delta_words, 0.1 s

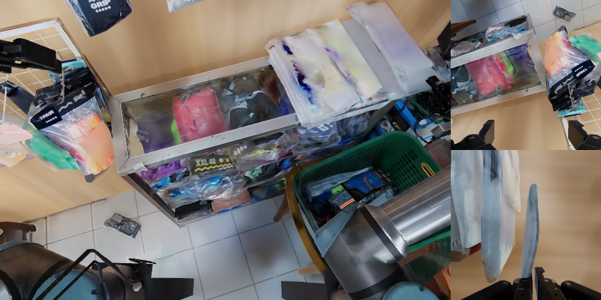R 599 671 537, -28 0 96, 0 -100 0, 8. L -348 350 334, 4 88 48, -100 2 6, 88. Camera 776, -4 90 43, 100 4 0

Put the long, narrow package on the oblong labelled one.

R left 69 up 1 near 14 tipaway 0 close 8
